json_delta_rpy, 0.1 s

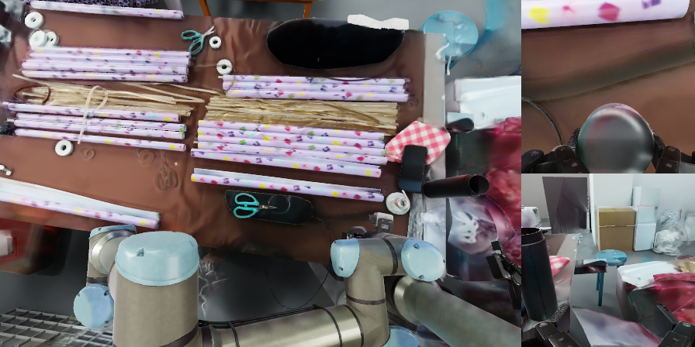R 274 -755 135, 92 -12 -37, -14 -99 -1, 88. L 237 -349 55, 0 1 -100, -9 -100 -1, 67. Camera 309 -55 820, 15 7 -99, 11 -99 -5

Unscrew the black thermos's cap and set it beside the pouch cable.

{"left": {"position": {"x": -0.1, "y": 0.0, "z": -4.1}, "grip": 0.31}}
